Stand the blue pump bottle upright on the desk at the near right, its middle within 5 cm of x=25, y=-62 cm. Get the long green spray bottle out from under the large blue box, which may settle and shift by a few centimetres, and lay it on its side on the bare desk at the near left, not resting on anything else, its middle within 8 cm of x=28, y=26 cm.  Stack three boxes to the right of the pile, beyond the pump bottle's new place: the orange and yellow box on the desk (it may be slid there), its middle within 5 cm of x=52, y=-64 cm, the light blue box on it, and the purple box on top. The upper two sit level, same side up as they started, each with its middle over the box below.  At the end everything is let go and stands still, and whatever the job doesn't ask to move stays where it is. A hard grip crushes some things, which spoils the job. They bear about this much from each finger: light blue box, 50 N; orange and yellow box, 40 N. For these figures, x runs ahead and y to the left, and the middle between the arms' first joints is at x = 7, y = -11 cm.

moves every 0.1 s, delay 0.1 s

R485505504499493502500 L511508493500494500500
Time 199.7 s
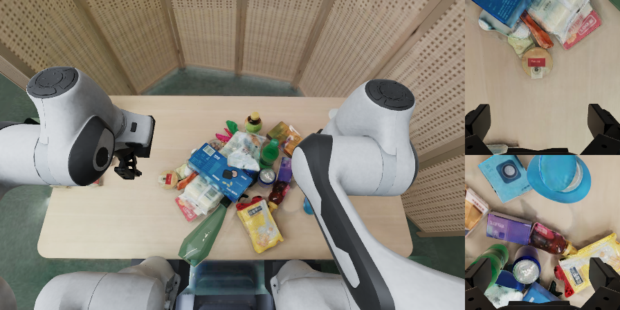C568 R556654306500600498497498400085e556567190 L435651310501600501498501400085e431567190

R470511509497486504500 L522516486500487501500
R453517515495481507500 L534525478500482501500
R449519517495478508500 L538527476500479501500
R448518517495477508500 L539528475499479501500
R448518516495476508500 L539528476499479502500
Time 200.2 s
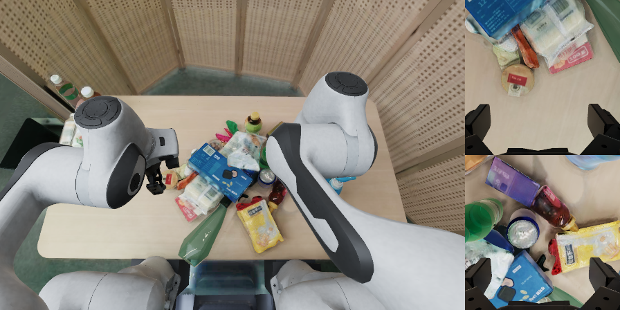C568 R537661310492599490530493405085e558562204 L449662300499600499528499404085e433569185

R448518517495476508500 L539527476500479501500
R448518518495477508500 L538527476500479501500
R448518517495477508500 L538527475500478501500
R447517517495477508500 L539528476500478501500
R447518516494477507500 L540528476500479501500
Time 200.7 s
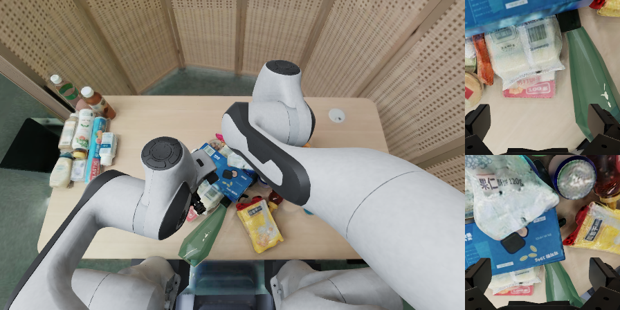C568 R509671318486596476570492429085e553560231 L469676287498600497564499423085e435571183

R448517516494477507500 L539528476499480501500
R448517517494477508500 L531522482499484501500
R449517517495477508500 L524517487500487501500
R460513513496482506500 L512508495500493500500
R469509510496487504500 L504503498
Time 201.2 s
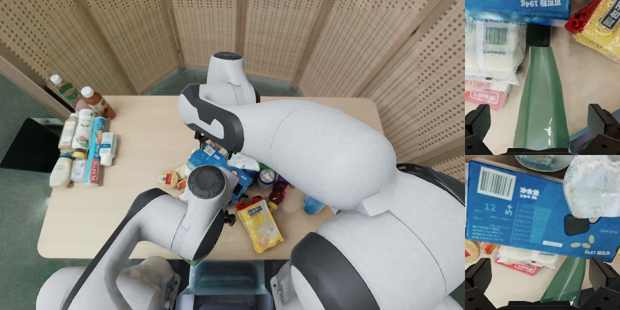C568 R482681325487591461594498465085e541566255 L485687278497600496584500446085e438569187

R488503504498493502500 Le504502497
R497500502 Le505502497
R502500499
hold
hold
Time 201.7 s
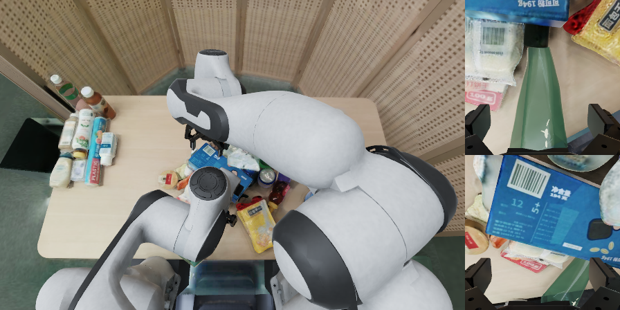C568 R476682327488590457596500473085e537570262 L485688278497600496585500447085e440569187

hold
R500512494500501500500 L495513494496501503500
R500524488500503500500 L489528487492501505500
R500532483500504500500 L485540484489500507500
R499531484500504500500 L485541486489500508500
R498526491 L490536490492501506500
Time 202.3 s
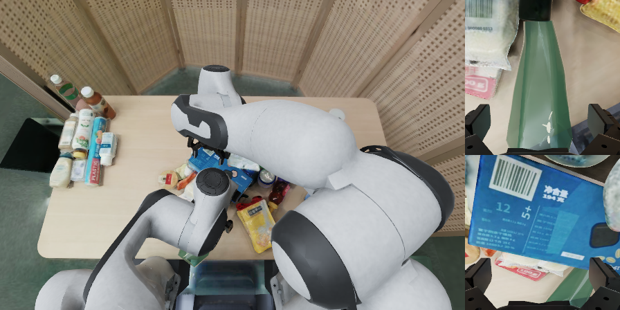C568 R477692322487590458595500470085e537571262 L480699271489598483584500446085e444565198

R498524496 L496531495496500503500
R498520500 L499527499
R499516500 L499527499
R499507500 L501526501
R499504500 L500526501
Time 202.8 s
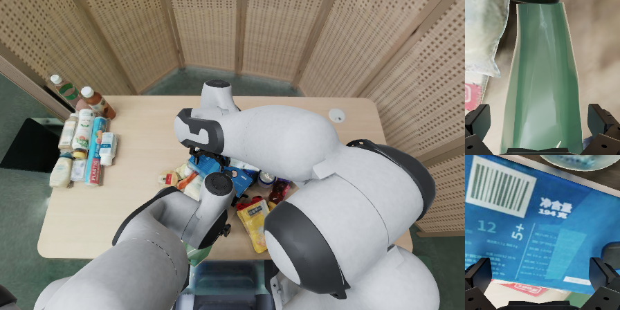C568 R477702320486590458595500469085e535573265 L478713269485596477584500446085e448561222

R500503500 L501515501
R500503500 L501505500
R500503500 L500498501
R500503500
R500502500
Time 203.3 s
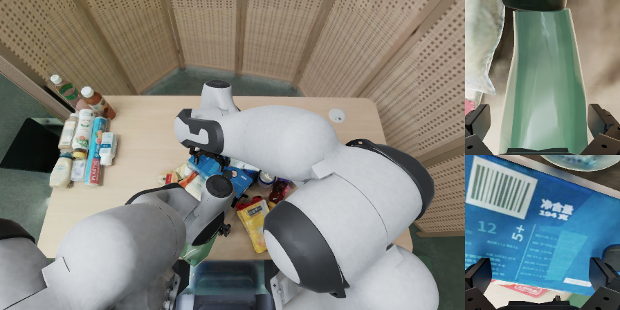C568 R476702320486590458595500468085e535573265 L478720269485596477584500446085e447561236

hold
hold
hold
R500503500 L501500500499500500460
R500505500 L501500500500500500460
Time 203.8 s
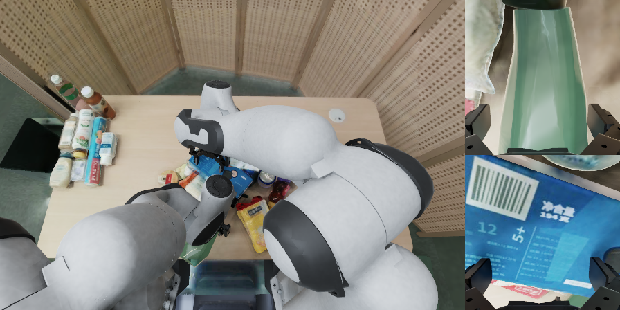C568 R476703320486590458595500468085e535573266 L478720269485596477584500446083e447561236

R500507500 L500500500500501500460
R500508500 L499500500500501500460
R500505500 L499500500500500500460
R500502500 L499501500500500500460
L508501495501492500460
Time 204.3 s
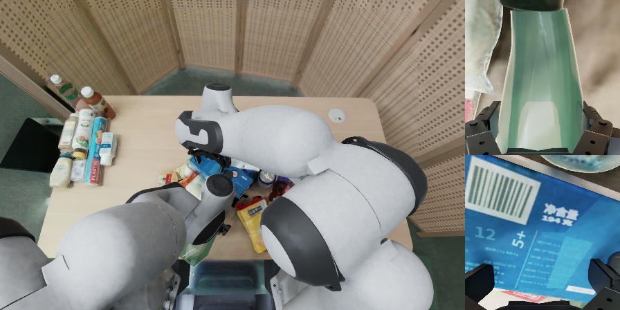C568 R477705320486590458595499468085e534574267 L478720269485596476584500446064e447561236

L516501490501483500490
L524501485500478499490
L525501484500478499490
L525501484500478500490
L524501483499478500490
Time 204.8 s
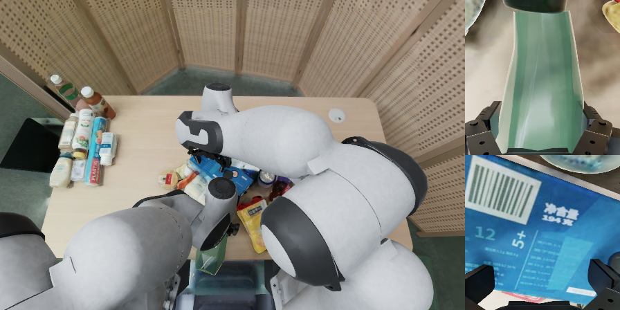C568 R477705320486590458595500468085e534574267 L487720264494596474597500477063e448561236

L519499481498478500490
L513498480498479500490
L504491478495485500490
L499485478492491499490
L498480481489494498490
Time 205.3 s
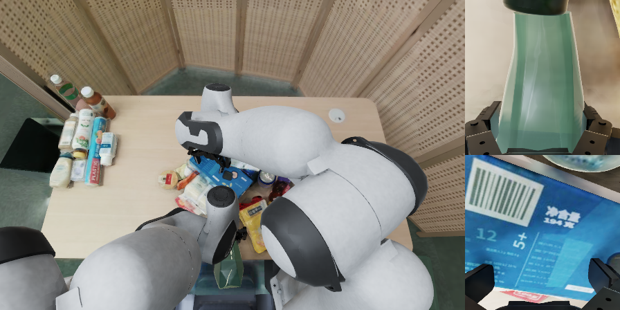C568 R476705320486590458595500469085e534574267 L494718254504594467599500513063e449561231

L498480482488495498490
L500482480489495498490
L503483479491495498490
L505486477494496498490
L504487478495496499490
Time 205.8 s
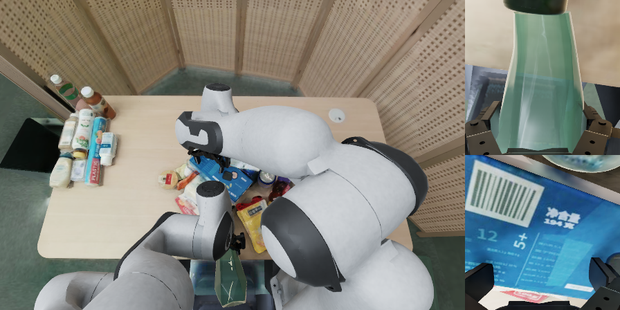C568 R476705320486590458595500468085e534574267 L495709243512586450597500523063e448562213

L502493488497498499490
L500497497
hold
hold
hold
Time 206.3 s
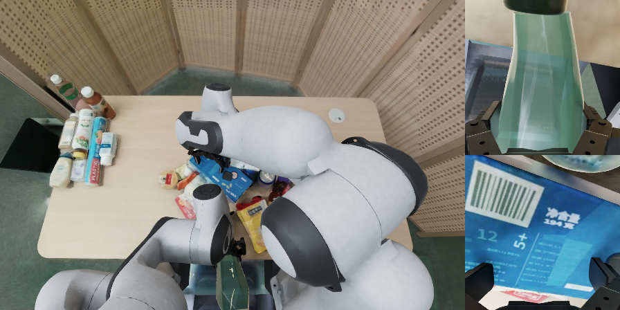C568 R476705320486590458595500468085e534574266 L496706239514584447597500525063e446563205

hold
R500493500 L500484497502500501490
R500485500 L500469495503501501490
R501475503 L499453492505501502490
R503470506 L497450490505500502490
R508458513 L493451499505501501490
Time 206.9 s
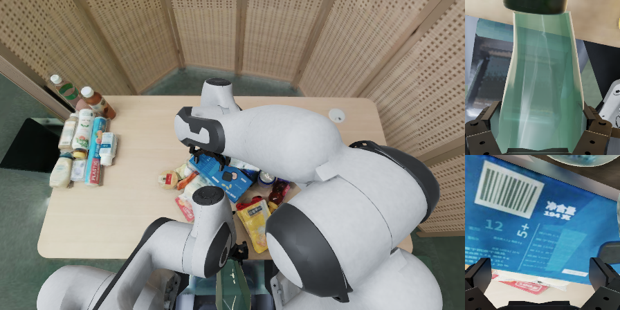C568 R477699321486590458595500468085e536572263 L496692237512587452597500524063e438570185

R511447517 L490454507506502501490
R520440517500501500500 L482473531506503501490
R527443513501501499500 L475491550506504501490
R542458504505502497500 L470503562505505501490e542480525
R551467498509502496500 L472503561506505501490e539480530
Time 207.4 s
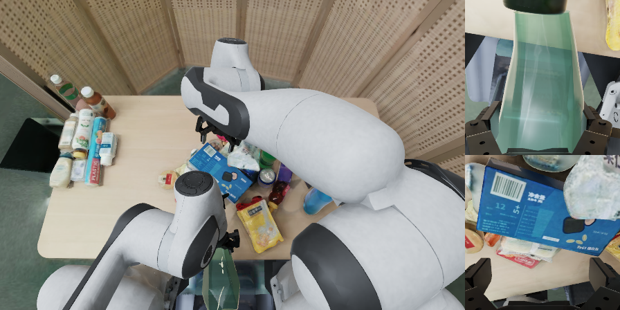C568 R488672329486591460594500466085e543566254 L487678251508592462598499519063e434578174

R559478489511503495500 L474501557507505501490
R560483488511503496500 L473503555507506501490
R559486486511503496500 L466505553506506501490
R559485486511503496500 L460505551506505501490
R558485480510505496500 L451508539504503501490
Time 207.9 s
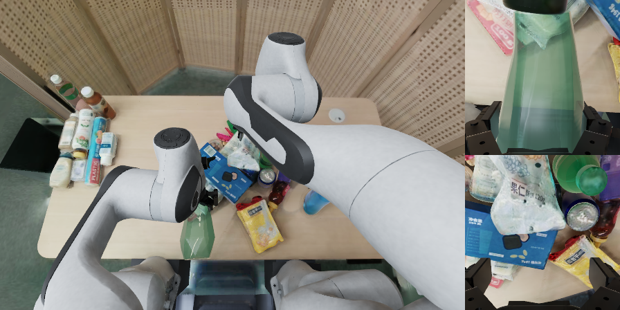C568 R519661325491597479592500460085e554560229 L470680281503596473600500509063e447568191

R558486477508506496500 L447510531
R557488474507507495500 L442512520
R555487473507508495500 L439512515
R554489470508508496500 L438514506
R555491469508507496500 L439515503
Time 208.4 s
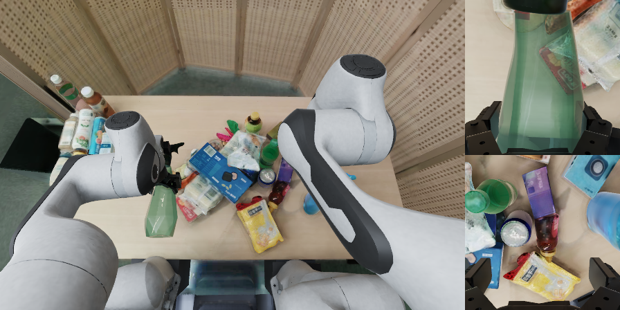C568 R549654313497600494586499448085e560563201 L440686293502597475600500507063e448563206

R554496469505504497500 L441520495
R552499471 L442523489500498500490
R540501478 L447527478499496500490
R530500485 L450528472499496500490
R512500493 L455529469499496500490
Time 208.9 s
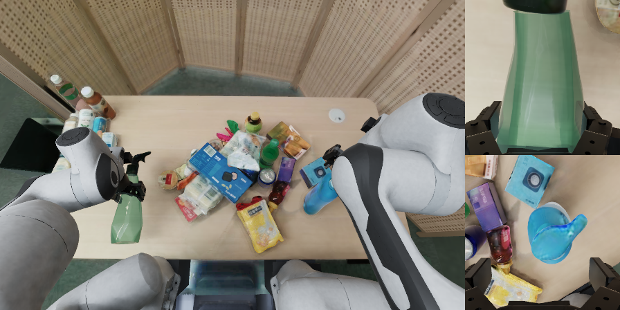C568 R575652299500600500583500444085e559571182 L410697286503597474599500512063e444560218

R504499497 L457529469499496500490
L470527478
L480526487499499500490
L493525496
L497526499
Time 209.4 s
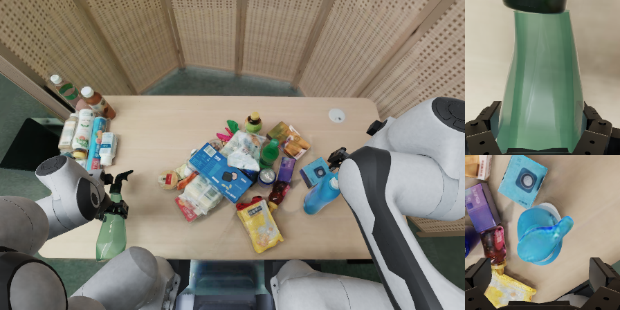C568 R577653298500600500583500444085e559572181 L394712274505596473599500517063e433559231

L499520502
L499514501
L498505501
hold
hold
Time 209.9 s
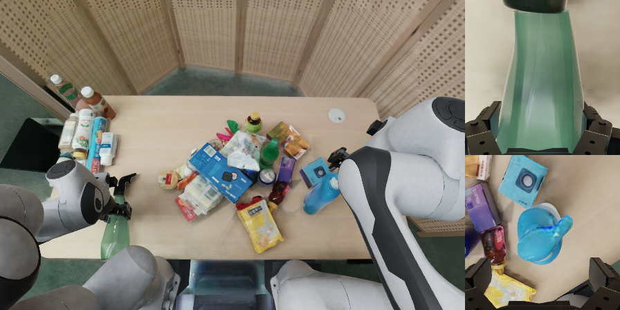C568 R577652298500600500583500444085e559572181 L394719274505596472599500517063e423561240

hold
R500511502 L500501500501499500522
R500522503 L500500500501499500522
R500530504 L500500500501500500522
R501529503 L500500499500500500515
